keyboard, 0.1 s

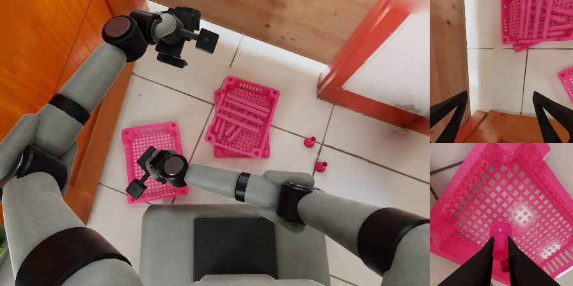R -161 888 186, -12 99 2, -79 -10 60, 17. L -56 632 458, 34 91 26, -33 37 -87, 88. Camera 942, 1 95 30, 100 -1 0

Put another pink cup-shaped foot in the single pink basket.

R> f3 x17 L> z2
